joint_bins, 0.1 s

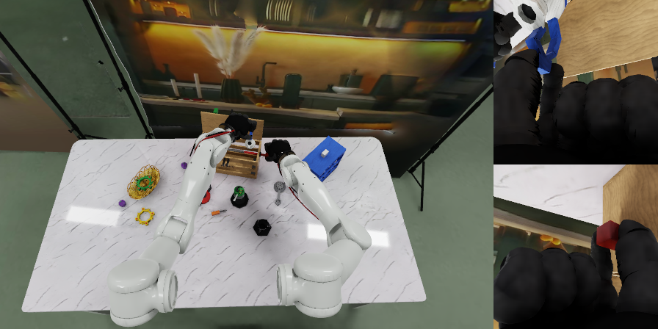R joints -53 -53 41 -79 -43 12 16, 601 -168 133, 14 63 -77, -98 22 1, 16, tips 4 -132 190, 6 -170 191, 10 -130 121, 20 -128 110, 29 -125 98. L joints 49 -95 -68 -73 79 -14 -32, 612 -96 288, -1 -49 -87, 98 -20 9, 12, tips -34 144 181, -34 177 181, -16 137 116, -2 136 108, 9 134 100. Camera -108 -41 1298, 50 -2 -87, -4 -100 0

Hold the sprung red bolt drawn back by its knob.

126 133 130 127 130 125 127 0 128 128 128 128 128 128 128 128 128 128 128 128 128 128 128 128 128 128 128 128 128 128 0 128 128 128 128 128 128 128 128 128 128 128 128 128 128 128
